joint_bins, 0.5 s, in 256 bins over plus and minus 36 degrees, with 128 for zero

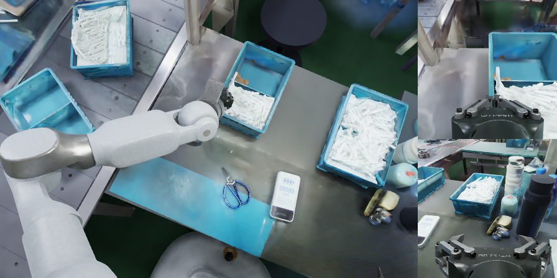R joints -120 73 70 135 21 -31 -38, 308 -328 174, 80 25 -55, 29 -96 -2, 102. L joints 20 -32 43 -97 -97 19 -44, 610 275 74, 69 2 -72, 1 -100 -1, 4. Camera 207 144 990, 24 11 -97, 44 -90 0

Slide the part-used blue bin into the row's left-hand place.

128 128 128 128 128 128 128 255 139 129 122 135 136 126 139 0
